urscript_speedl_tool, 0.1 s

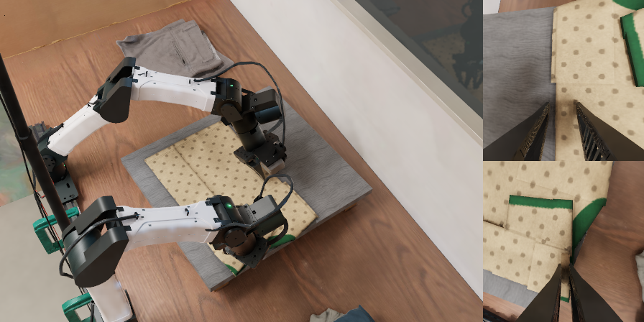R 20 1106 605, 17 94 31, 80 5 -59, 11. L 71 1119 831, 39 87 -29, -79 16 -60, 39. Camera 1221, 0 79 61, 100 0 0

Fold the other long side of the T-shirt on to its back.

speedl(in_tool([0.000, 0.000, 0.000, 0.00, 0.00, 0.00]), a=5) # right
rq_move(255) # right
speedl(in_tool([0.005, -0.003, 0.002, 0.01, 0.02, 0.01]), a=5) # left
rq_move(147) # left
